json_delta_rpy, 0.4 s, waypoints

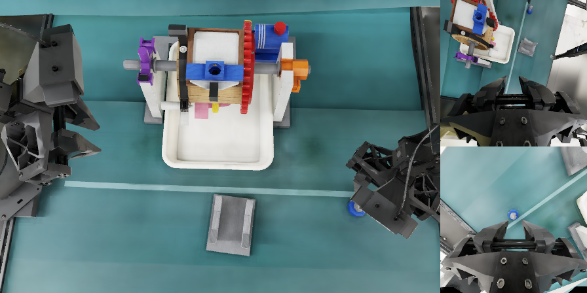R -42 -262 76, -19 15 -97, 61 79 0, 36. L -9 185 286, 3 -50 -87, -97 -23 10, 31. Camera -176 0 785, 30 2 -95, 3 -100 -1

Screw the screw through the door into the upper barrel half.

{"right": {"position": {"x": -0.7, "y": -3.9, "z": -2.8}, "rotation": {"roll": -0.7, "pitch": 0.5, "yaw": -0.4}, "grip": 0.53}, "left": {"position": {"x": -13.0, "y": 34.2, "z": -33.4}, "rotation": {"roll": -4.5, "pitch": -6.7, "yaw": -13.5}, "grip": 0.46}}
